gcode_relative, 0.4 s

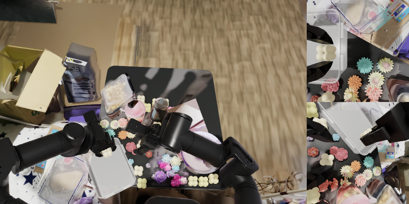R 418 124 87, 8 45 -89, 98 -22 -3, 61. L 384 265 70, 1 -2 -100, 48 -88 2, 44. Camera 59 42 1137, 49 2 -87, 5 -100 1

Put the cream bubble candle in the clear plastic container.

T1 G91 G1 X2.4 Y-6.5 Z-7.8 A-1.7 B0.3 C-3.9 S62.5
T2 G91 G1 X-1.1 Y3.2 Z-9.9 A0.1 B0.0 C0.0 S27.7
